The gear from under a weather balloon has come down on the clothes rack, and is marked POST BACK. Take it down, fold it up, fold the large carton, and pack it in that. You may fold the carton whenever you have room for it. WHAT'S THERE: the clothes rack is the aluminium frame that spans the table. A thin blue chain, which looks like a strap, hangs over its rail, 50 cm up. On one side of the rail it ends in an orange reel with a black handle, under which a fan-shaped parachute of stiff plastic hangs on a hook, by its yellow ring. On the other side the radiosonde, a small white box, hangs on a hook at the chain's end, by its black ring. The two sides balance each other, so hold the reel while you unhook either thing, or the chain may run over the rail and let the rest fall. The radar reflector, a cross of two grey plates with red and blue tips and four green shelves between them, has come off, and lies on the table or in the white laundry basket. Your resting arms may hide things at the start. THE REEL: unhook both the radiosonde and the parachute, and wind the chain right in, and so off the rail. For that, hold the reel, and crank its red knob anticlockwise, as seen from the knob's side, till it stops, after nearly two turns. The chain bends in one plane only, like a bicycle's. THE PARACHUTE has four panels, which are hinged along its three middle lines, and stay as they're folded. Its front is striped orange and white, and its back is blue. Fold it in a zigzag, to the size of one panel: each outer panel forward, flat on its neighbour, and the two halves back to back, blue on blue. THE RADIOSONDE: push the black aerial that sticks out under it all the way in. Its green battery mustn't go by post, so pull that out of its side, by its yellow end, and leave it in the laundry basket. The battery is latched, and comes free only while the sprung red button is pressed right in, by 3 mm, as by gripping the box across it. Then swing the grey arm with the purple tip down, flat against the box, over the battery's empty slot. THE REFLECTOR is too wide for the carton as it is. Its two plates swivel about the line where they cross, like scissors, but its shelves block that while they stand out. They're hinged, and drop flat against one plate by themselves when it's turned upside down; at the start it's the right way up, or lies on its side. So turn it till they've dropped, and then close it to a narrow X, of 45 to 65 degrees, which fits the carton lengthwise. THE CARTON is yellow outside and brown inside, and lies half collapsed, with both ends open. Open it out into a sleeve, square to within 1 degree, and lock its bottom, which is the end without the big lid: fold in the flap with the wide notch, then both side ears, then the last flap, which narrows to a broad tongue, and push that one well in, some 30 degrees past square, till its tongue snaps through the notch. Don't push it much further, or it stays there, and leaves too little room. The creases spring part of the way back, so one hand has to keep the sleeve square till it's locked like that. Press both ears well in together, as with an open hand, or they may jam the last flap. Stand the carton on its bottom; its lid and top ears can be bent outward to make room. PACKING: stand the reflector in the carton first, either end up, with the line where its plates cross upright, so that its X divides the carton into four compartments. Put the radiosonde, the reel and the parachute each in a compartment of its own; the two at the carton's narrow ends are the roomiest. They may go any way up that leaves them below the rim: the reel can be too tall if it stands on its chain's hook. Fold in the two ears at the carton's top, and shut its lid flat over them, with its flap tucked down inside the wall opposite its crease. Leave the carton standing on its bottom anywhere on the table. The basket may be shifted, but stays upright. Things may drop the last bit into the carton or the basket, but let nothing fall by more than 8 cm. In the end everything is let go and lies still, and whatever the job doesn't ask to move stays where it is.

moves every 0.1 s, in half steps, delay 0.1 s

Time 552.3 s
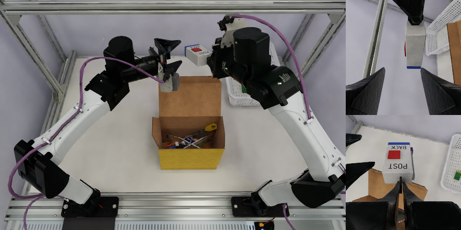C559 R527632380461537584592513536004 L508630386592505538508594466061

R500500504 L492546494485502508500
R500500504 L491546495485502508500
R500500504 L491546495485500508500
R500500504 L493544496485500508500
R498500504 L494544495485500508500
R498500504 L493544496485500508500
R498500504 L493544496485500508500
R500500504 L494544495485500508500
R500500504 L494544495485500508500
R500500504 L493544496485500508500
R500500504 L493544496485500508500
R500500504 L494544495485500508500
R498502504 L494544495485500508500
R498502504 L494544495485500508500
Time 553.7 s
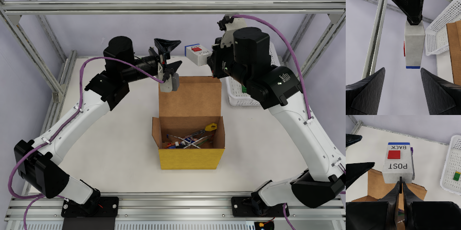C559 R527632380461537585592512537004 L508630386592506538508594466061

R498502504 L493544496485500508500
R499504502 L493544496485500508500
R499504502 L494540495486500506500
R499504502 L494536495487500507500
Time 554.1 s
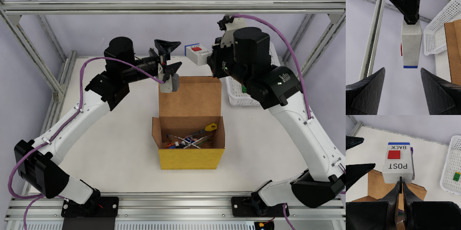C559 R527632380461537585592512537004 L508631386592507538508593465061

R499504502 L493534496488500505500
R499504502 L493530496488500505500
R499504502 L494530495488500505500
R499504502 L493528496488500505500
R499504502 L493528496488500505500
R509500473502484488497 L481542476469494507460
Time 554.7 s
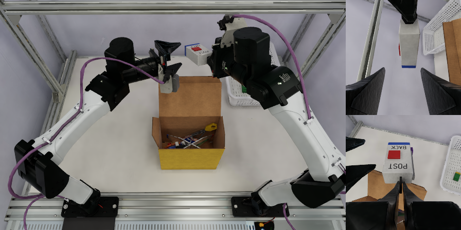C559 R527632380461537585592512537004 L508632386592507538507593464061

R521496446506468476497 L470558458452486509460
R524498414507454465497 L449572442434480511460
R522506392506446458497 L436580433424474512476
R513528383503442450497 L427592428417474513480
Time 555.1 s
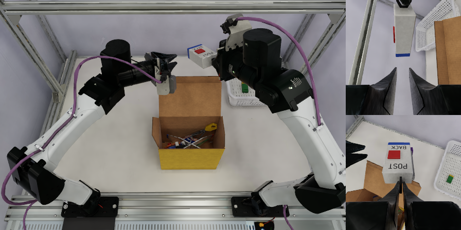C559 R531629374456536583589502546004 L504634381590514541508588453013

R506548384498442443497 L421604426410474512493
R501566386496442437497 L420610416407476510500
R502576388494446434497 L417608408406478508500
R510576395496450433497 L420608402405480505500
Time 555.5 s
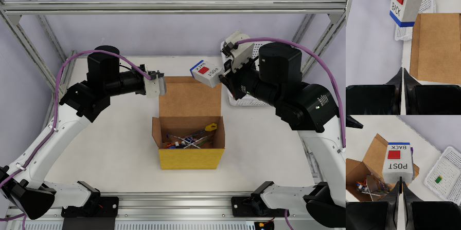C559 R533629358446542573573481565004 L494639371585529543512570430000

R516574400498452434497 L427606397402484501500
R521570412504456432497 L440612399401488500500
R523570422506458431497 L448614401401490500500
R524566431506458431497 L453620408402490503500
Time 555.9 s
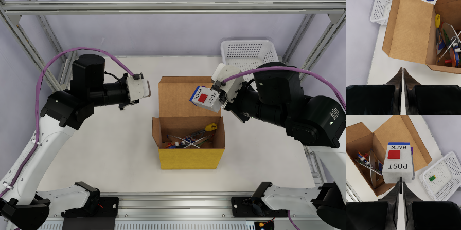C559 R533635343442554561547462579004 L482648360582542540521543412000

R526564441509460430497 L453622413402492506500
R529564457505466433497 L466596431423494505500
R529562466505470435497 L482568443443498502500
R521568486493484440497 L497546458459502501500
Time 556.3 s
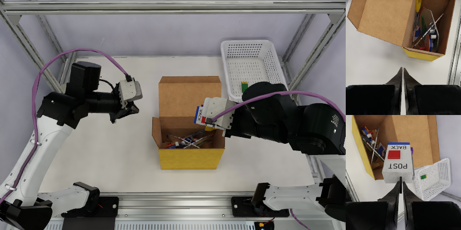C559 R535640333445565552518448583004 L475660352578555529526515404000

R510576498484494444497 L501536467467502499500
R498582508475504449497 L502532474471502499500
R486586513468510452497 L503530477473502500500
R494564508475508465497 L502530479475502501500
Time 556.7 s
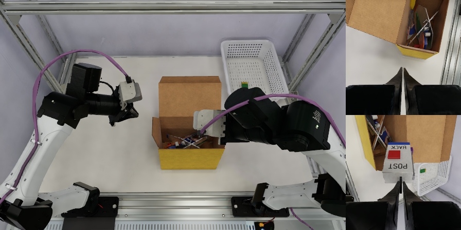C559 R535648333457577547504449586004 L475661350579556526525510404000

R505540498482506477497 L502530479475502501500
R514516487488504489497 L502528479476502499500
R520508483490502493497 L502526479476502499500
R518508482490502493497 L502526479476502499500
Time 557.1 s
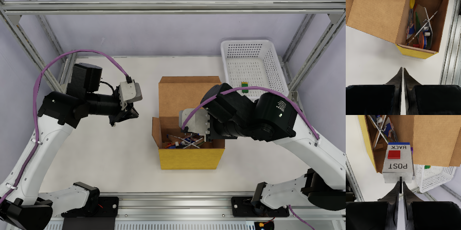C559 R532654336467584544501454589004 L475662350578556526525509404000

R517508484490502493497 L501526480478500500500
R517508484490502493497 L501526480478500500500
R517508484490502493497 L501526480478500500500
R515508483492502494497 L501526480478502500500
R515506483492502494497 L501526480478502500500
R516506486492502494497 L500526482479502501500
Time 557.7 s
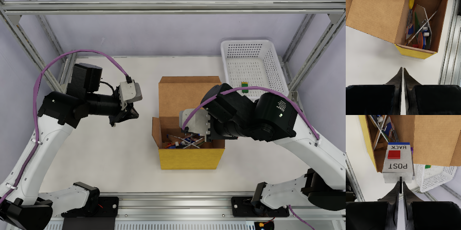C559 R533654336468584543501455589004 L475662349579556525525508404000

R516508486492502494497 L499524484481500502500
R515508485490502493497 L499522484482500500500
R515508485490502493497 L501522485482500500500
R516508486490502493497 L500522487482500500500
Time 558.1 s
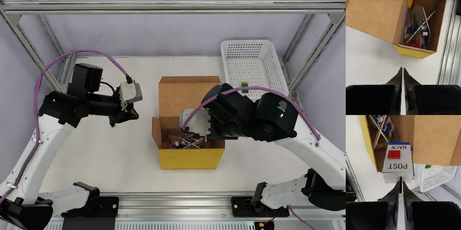C559 R533654336467584544502454589004 L475662349579557524525506403000

R515508485490502493497 L500520487484500501500
R515508485490502493497 L500520487484502501500
R515508485492502494497 L500520487484502501500
R515508485492502494497 L500520487484502501500
R514508487492502494497 L500518487485502499500
R514508487492502494497 L500516487487502500500
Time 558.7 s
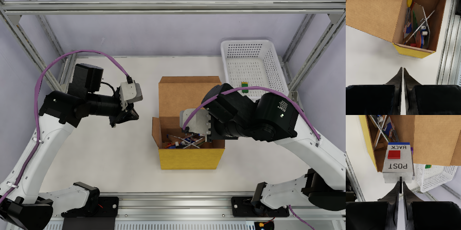C559 R533654336467584543502455589004 L475663349578557523525505403000

R514508487490502493497 L499516488487500500500
R514508487490502493497 L501514489489500499500
R514508487492502494497 L500514491489500499500
R514510487490502493497 L500514491489500499500
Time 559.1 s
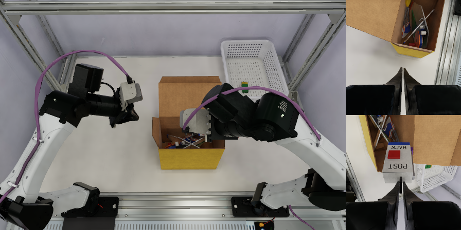C559 R533654336467584543502455589004 L475663348578558522525503403000

R514510487491502491497 L500510491491500500500
R514510487491502491497 L500510491491500500500
R514510487491500491497 L500510491491500500500
R515510488491502491497 L500510491491500500500
R515510488491502491497 L500510491491500500500
R514510487490502493497 L502510492491500500500
R514510487491502491497 L501508494494500499500
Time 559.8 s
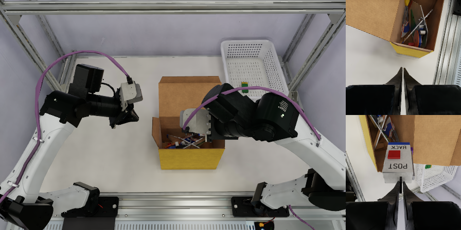C559 R533654336467584543502455589004 L475664348578558522525502403000

R514510487491502491497 L502506496
R514510487491500491497 L501504498
R515510488493502492497
R515510488493502492497
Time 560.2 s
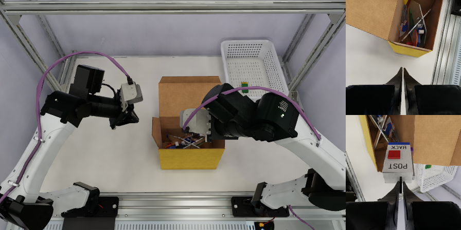C559 R533654336467584543502455589004 L475665347579558520525500403000

R514510487491502491497
R514510487490502493497
R515510488491502491497
R515510488493502492497
R516524490487502486497
R519540494482502479497
R520556497475502474497
R520570497470502466497
R518580496467500463497
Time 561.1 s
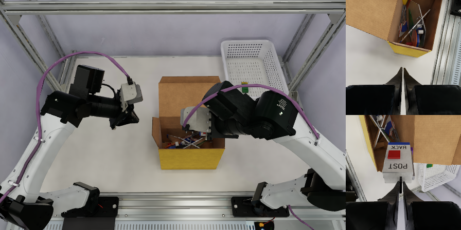C559 R534656337469586542503457590004 L475665347579558520525499403000

R517582493467500460497
R520576492469502464497
R520568488472502467497
R523560487474502471497
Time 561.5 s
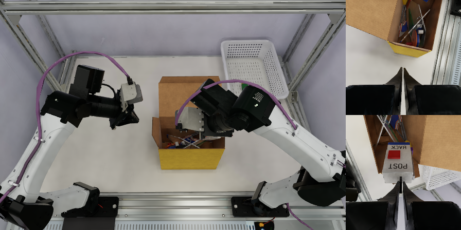C559 R534664339480592534501465594004 L475665347579558520525499403000

R522546484477500475497
R520540483481500476497
R520540483481500476497
R520542483481500476497
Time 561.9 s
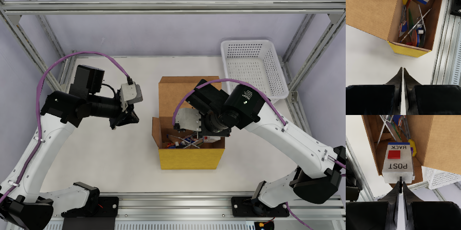C559 R534668340485594531500469595004 L475665347579558520525499403000

R521544486482500475497
R518544487482500475497
R518538487482500477497
R518532487483500480497
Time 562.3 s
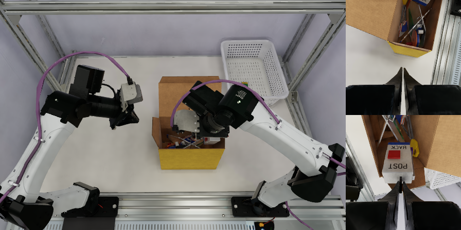C559 R534671340488595529499471596004 L475665347579558520525499403000

R519526485485500481497
R520524483486500484497
R520524483486500484497
R520524483486500484497
R518522482486500484497
R518522482486500484497
R518522482486500484497
R518522482486500484497
R518522482486500484497
R518522482486500484497
R520520483488500485497
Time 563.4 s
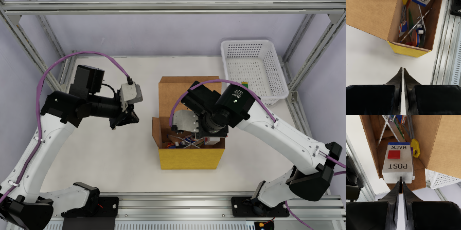C559 R534672340491596527499473596004 L475665347579558520525499403000

R517516484489500487497
R515508488493500492497
R512502490496500495497
R509502491496500495497
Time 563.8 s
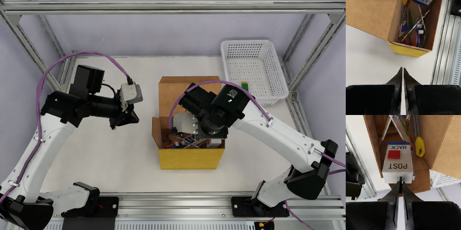C559 R535674340495597524498476597004 L475665347579558520525499403000

R509502491496500495497
R509502491496500495497
R511502492
R511502492
R508502493
R507502495
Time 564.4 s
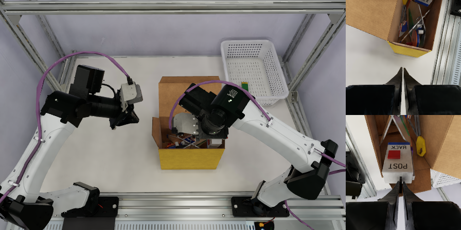C559 R535674339495597523498476597004 L475665347579558520525499403000

R505502494
R507502495
R505502494
R506514497496500495497
R507526499494500495497
R505538503493500492497
R501540507494500495497
R494540511497500496497
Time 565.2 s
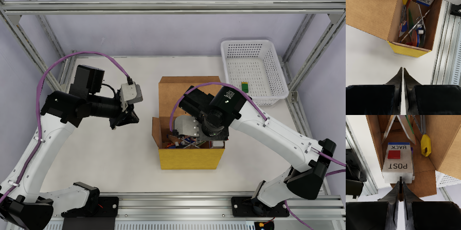C559 R537678339499598520498480598004 L475665347579558520525499403000

R492540512
R491538513500500500497
R491538513
R490538515
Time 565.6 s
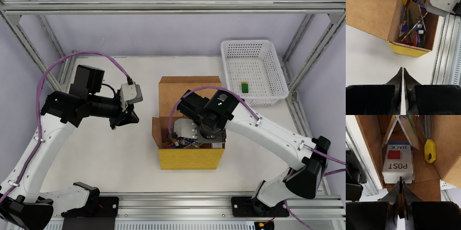C559 R537684339502598518498482598004 L475665347579558520525499403000

R491540513502498501497
R491536513
R491532513
R492526512
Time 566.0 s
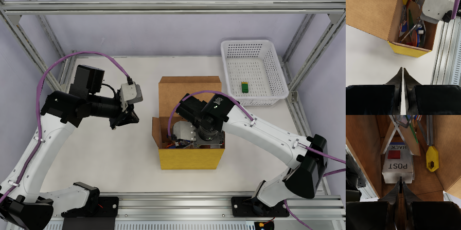C559 R537690341503598518498482598004 L475665347579558520525499403000

R493518510
R494516508
R495516509
R496518507
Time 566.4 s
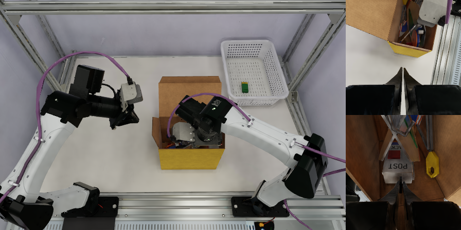C559 R536693341502598518498482598004 L475665347579558520525499403000

R498520508
R496516507
R497510505
R497504505
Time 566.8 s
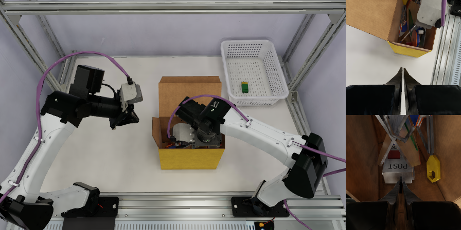C559 R536696342502598518498482598004 L475665347579558520525499403000

R498502504
hold
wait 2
R499508502
R500512504496500498497
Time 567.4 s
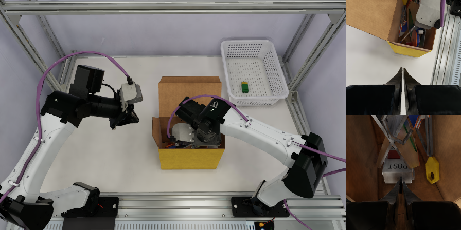C559 R536696343501598519498481598004 L475665347579558520525499403000

R500514504
R497516505496500500497
R495516504495498502497
R495514504
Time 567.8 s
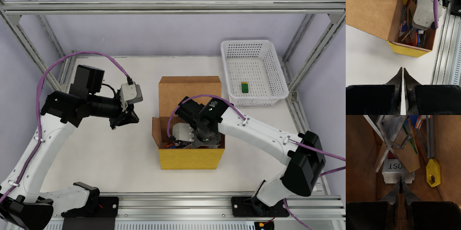C559 R536698343503598517498483598004 L475665347579558520525499403000

R496510503
R497506501
hold
hold
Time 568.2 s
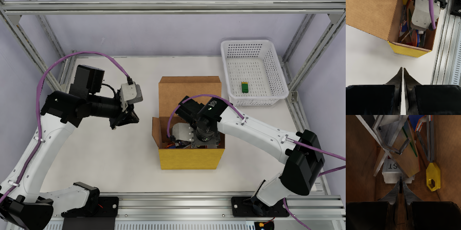C559 R536700344502599516498484599004 L475665347579558520525499403000

R498500499498500499514
R498500499498500499511
R500500500500500500510
hold
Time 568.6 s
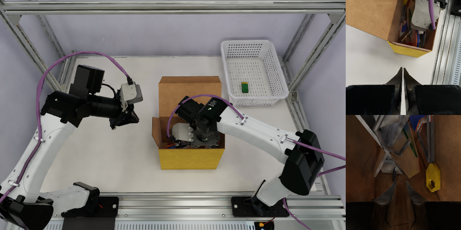C559 R536700344502599516497484599015 L475665347579558520525499403000

hold
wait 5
R499482497
R498464495
R497446492503500504500
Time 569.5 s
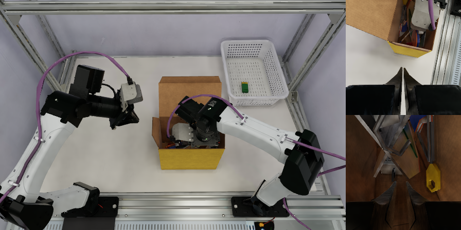C559 R536700344502599515497485599015 L475665347579558520525499403000

R497428492503500506500
R497416487509500509500
R498404481510498512500
R499390477515496519500
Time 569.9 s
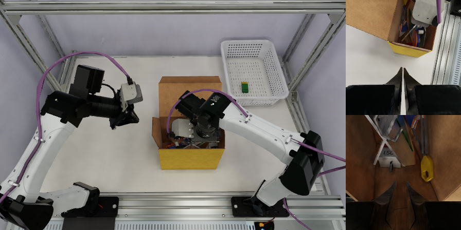C559 R535692344499598517497483598015 L475665347579558520525499403000

R501380476517494524500
R506376476521492538500
R510374476523488546500
R523390482516490556500
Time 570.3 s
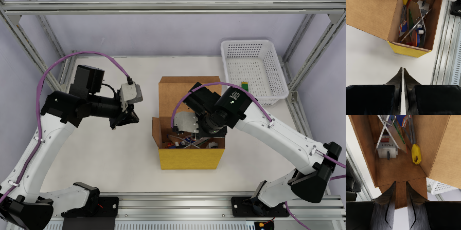C559 R534676342486595527498473596015 L475665347579558520525499403000

R531406492508490563500
R540440510492496568500
R534468522479496570500
R522494527471496573500
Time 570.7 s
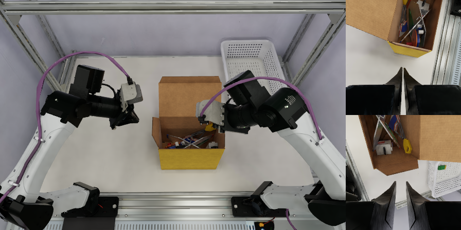C559 R544663342460586532510469595015 L475665347579558520525499403000

R510510528468494576500
R511508513472492580500
R518502500476492585500
R503492486484488566500
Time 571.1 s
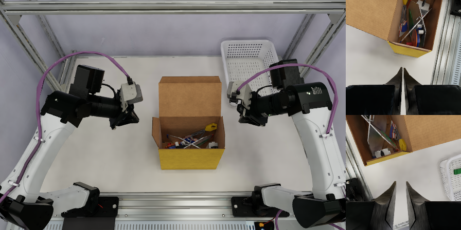C559 R554666349438574526528489595015 L475665347579558520525499403000

R482484479494484546500
R458480476500480530500
R464482479501484521500
R473486484498490517500
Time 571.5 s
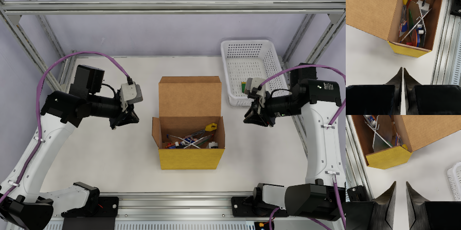C559 R556667349425562523528498596015 L475665347579558520525499403000

R477488484497492514500
R479488484496492512500
R481490485496494512500
R481490485496494512500
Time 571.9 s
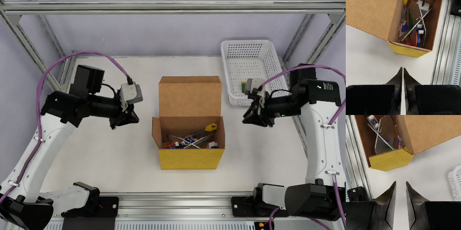C559 R555666348424561522526498596015 L475665347579558520525499403000

R481490488496494512500
R481490488496494512500
R481490488494496511500
R481490488494496511500
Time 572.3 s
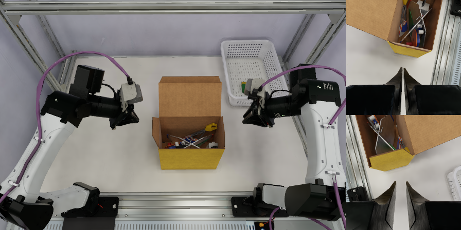C559 R555666348424561522526497597015 L475665347579558520525499403000

R483490489494496511500
R483490489495496509500
R483490489495496509500
R483490489494496511500
R483490489494496511500
R483490489495496509500
R482490491497496510500
R482490491497496510500
R482490491497496510500
R482490491497496510500
R482490491497496510500
R485492490495496509500
R488494492496498507500
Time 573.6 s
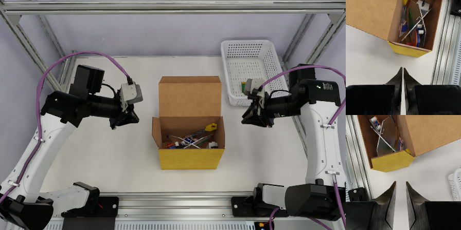C559 R554666348422559521525498597015 L475665347579558520525499403000

R492496494495500504500
R496498495
R497498496
R497498496
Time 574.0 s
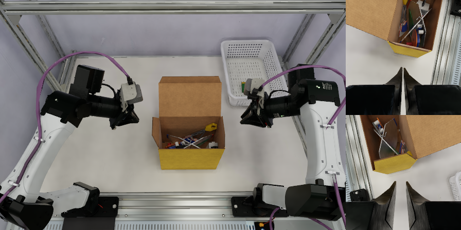C559 R553665347421558520524499597015 L475665347579558520525499403000

R497498496
R490504497497500501485 L508508493500496500500
R484512496497500501485 L516518486500492500500
R486512497499500502492 L515518485499492502500
R486514502 L516512490502494501500
